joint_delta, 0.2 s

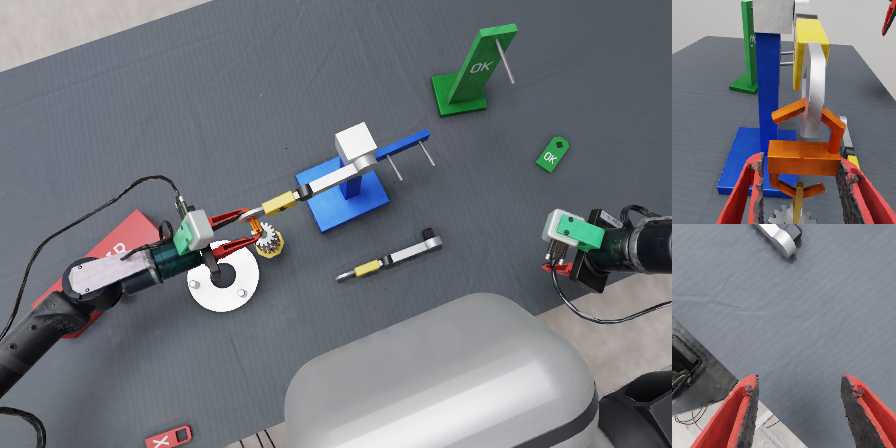R joints 35 75 -14 -15 -65 21, 182 -318 204, 27 26 -93, 69 -72 -1, 40. L joints -19 128 -71 110 -28 -85, 402 94 211, 4 -98 -20, -100 -4 2, 36. Camera 204 34 919, 21 -9 -97, -39 -92 0

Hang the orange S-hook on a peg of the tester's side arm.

R500500500500500500501 L496501501494500501464
